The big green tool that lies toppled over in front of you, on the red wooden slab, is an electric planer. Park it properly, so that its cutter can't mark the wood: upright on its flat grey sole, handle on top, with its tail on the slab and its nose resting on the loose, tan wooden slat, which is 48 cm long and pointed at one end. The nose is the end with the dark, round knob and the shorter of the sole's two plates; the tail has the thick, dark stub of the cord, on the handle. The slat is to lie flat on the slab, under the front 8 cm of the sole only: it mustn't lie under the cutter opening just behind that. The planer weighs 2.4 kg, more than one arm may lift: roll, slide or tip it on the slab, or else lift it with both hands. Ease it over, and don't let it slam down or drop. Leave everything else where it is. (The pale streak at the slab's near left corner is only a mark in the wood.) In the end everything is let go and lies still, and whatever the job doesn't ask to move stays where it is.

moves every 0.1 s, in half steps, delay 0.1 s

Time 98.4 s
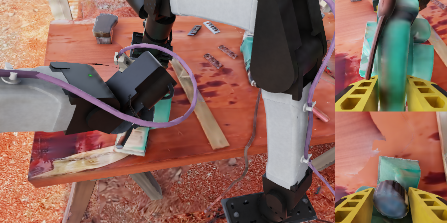C554 R502621377485597521599515502046 L496613336505574567600501492032

R535464503499536506490 L553366554533530452490
R530474500499532506490 L555374550531526451490
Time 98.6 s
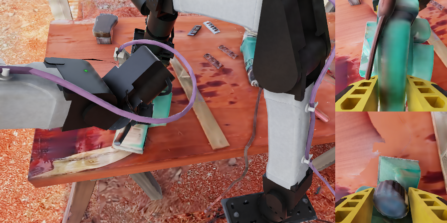C554 R503619377485596522599516498046 L496611337506574567599503488032

R540480501498538504490 L561376556535534448490
R550488500499542502490 L565380560535540448490
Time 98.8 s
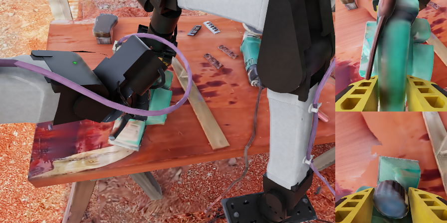C554 R505617378485596523598517492046 L495609338510574567598504481032

R563496498497550501490 L568384564535548448490
R566502492497554501490 L569386565537554449490
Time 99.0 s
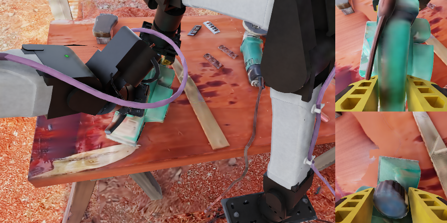C554 R508616379486596524597518484046 L495608340515574566596504473032

R566502492497556501490 L568386568537556449490
R561502492499556502490 L563386568538558450490
